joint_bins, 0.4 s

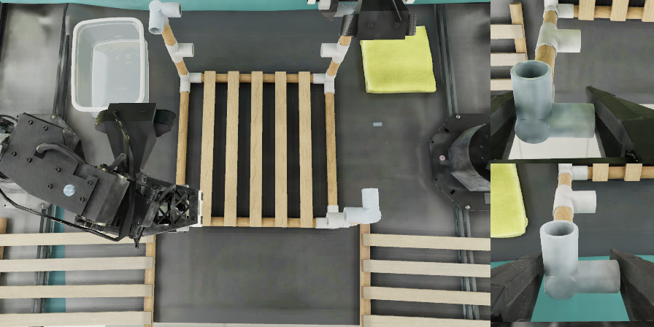R joints -31 2 -6 0 93 -121, 190 -150 258, 1 1 -100, 0 100 0, 46. L joints -21 -1 0 0 91 -112, -126 141 254, 0 1 -100, 1 -100 -1, 44. Camera -163 -1 811, 20 2 -98, 1 -100 -2

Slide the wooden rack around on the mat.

128 128 128 128 128 128 116 128 128 128 128 128 128 127
